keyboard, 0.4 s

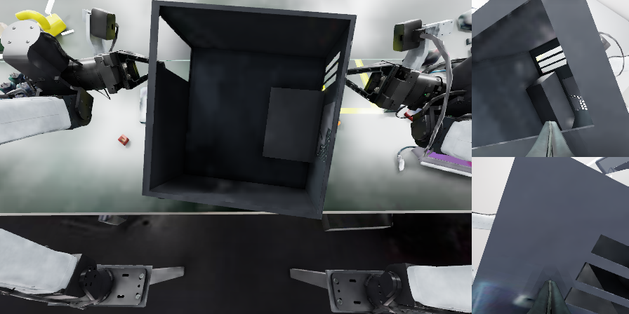R 206 276 309, -96 -2 28, 23 51 83, 0. L -157 285 348, 99 -2 16, 13 -52 -85, 0. Camera 554, 0 89 45, 100 0 0

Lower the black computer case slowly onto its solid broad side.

R> f19 w36 k6 q1 j1 L> d8 f16 w37 k6 e1
